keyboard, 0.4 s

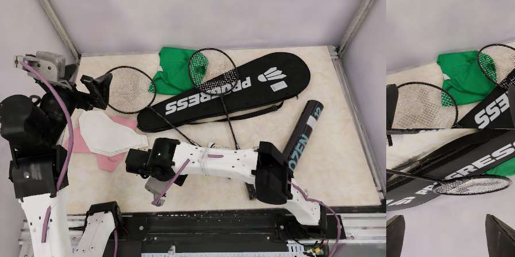R -64 800 368, 8 86 51, -87 -19 46, 59. L -251 482 414, 29 -8 96, 96 3 -28, 86. Camera 953, -3 88 48, 100 4 0

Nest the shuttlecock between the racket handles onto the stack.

R> d29 f6 w13 k4 e15 j6 x16
